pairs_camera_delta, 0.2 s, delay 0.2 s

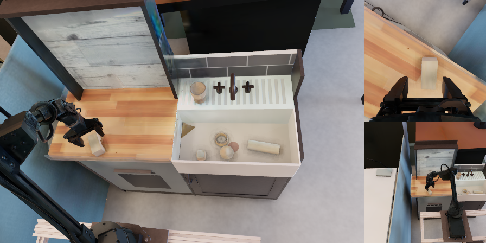R -258 42 757, 19 45 87, -88 48 -6, 55. Camera 793, -18 -45 -87

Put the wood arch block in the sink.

position x=-1 y=+7 z=+9 rotation rx=-0.2 ry=-0.5 rz=+0.0 grip=+1
